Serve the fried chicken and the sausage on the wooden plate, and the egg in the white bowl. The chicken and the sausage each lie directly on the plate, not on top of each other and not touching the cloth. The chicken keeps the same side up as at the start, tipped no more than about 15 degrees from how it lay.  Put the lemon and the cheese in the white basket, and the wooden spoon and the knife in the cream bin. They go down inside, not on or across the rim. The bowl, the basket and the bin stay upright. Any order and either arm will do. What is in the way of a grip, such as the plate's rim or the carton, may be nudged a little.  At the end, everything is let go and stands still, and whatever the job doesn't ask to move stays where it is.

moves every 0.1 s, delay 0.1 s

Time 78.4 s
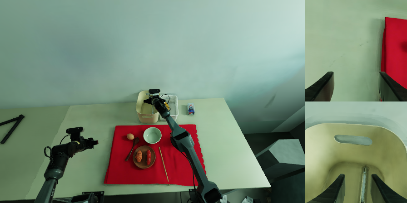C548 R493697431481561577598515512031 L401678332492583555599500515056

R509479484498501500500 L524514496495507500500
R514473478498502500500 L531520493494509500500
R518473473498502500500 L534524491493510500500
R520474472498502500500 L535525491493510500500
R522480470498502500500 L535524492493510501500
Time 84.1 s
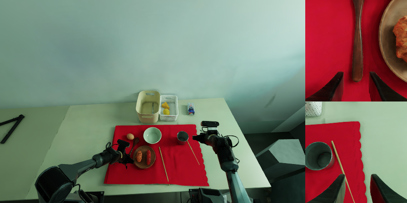C548 R567678339506583556599500490031 L449721324510596527594500465032

L503513503
L503512502
L502512502
L502512501
L502511502
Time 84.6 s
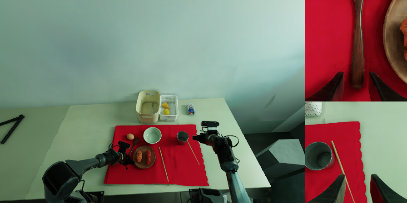C548 R567678339506583556599500490031 L449726324510596527594500465032

L502511502
L502511502
L502509501
L502506501
L501505500
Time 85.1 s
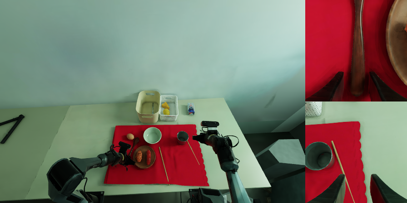C548 R567678339506583556599500490031 L449729325510595528594500465032

L500505499
L500505499
L500505499
L500505499
L500504499
L500504499
L500504499
L500504499
L500504499
L500504499
L500504499
L500504499499499499469
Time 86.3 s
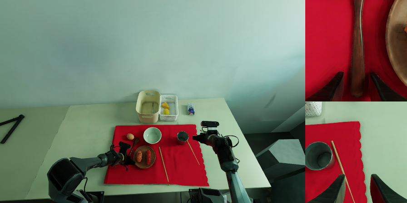C548 R567678339506583556599500490031 L449729325510595528594500465032

L500504499499499499469
L499505498499500500483
L498505497498499501486
L498504498499499501486
L498504497499500501486
